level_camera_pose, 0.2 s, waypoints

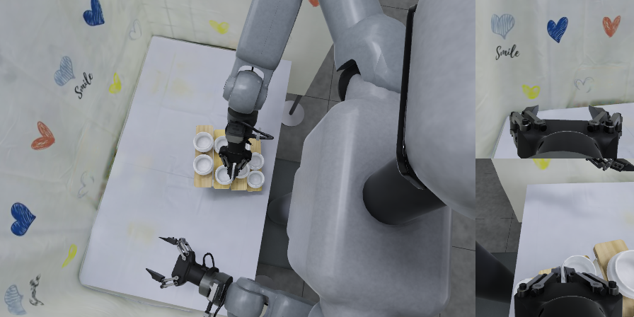R -18 851 111, -10 83 -55, -98 0 18, 9. L -235 815 -106, -90 30 33, 35 2 94, 89. Camera 1029, 0 98 20, 100 0 0
R495713278490583445402500518009 L441704223410530533535502594089

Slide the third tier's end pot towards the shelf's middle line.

R495712280490582444402500518000
